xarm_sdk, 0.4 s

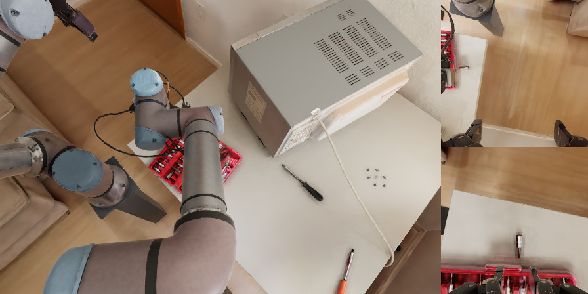R 279 294 65, 0 0 -100, 97 24 0, 34. L 250 533 374, 18 4 -98, -22 97 0, 88. Camera 160 -116 928, 24 26 -93, 74 -67 0
right.set_servo_cartesian([278.9, 294.1, 64.5, -179.8, -0.3, 103.8])
right.set_gripper_position(332)
left.set_servo_cartesian([249.5, 533.5, 374.4, 180.0, 10.4, -167.0])
left.set_gripper_position(850)

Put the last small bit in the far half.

right.set_servo_cartesian([276.9, 320.1, 41.5, -179.8, -0.3, 103.8])
right.set_gripper_position(336)
left.set_servo_cartesian([249.6, 533.6, 374.4, 180.0, 10.5, -167.0])
left.set_gripper_position(848)
